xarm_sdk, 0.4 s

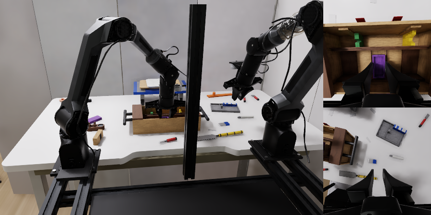R 229 -270 132, 32 8 -94, 26 -97 0, 22. L 255 12 40, 25 1 -97, 0 -100 -1, 31. Camera -617 126 475, 91 -10 -40, -11 -99 0
right.set_servo_cartesian([229.3, -269.9, 131.9, 179.8, -19.5, 15.2])
right.set_gripper_position(192)
left.set_servo_cartesian([254.7, 12.2, 40.5, -179.5, -14.4, -0.3])
left.set_gripper_position(263)

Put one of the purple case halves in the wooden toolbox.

right.set_servo_cartesian([229.3, -270.0, 131.9, 179.8, -19.5, 15.2])
right.set_gripper_position(190)
left.set_servo_cartesian([256.8, 13.1, 38.6, -179.4, -15.0, -0.4])
left.set_gripper_position(0)
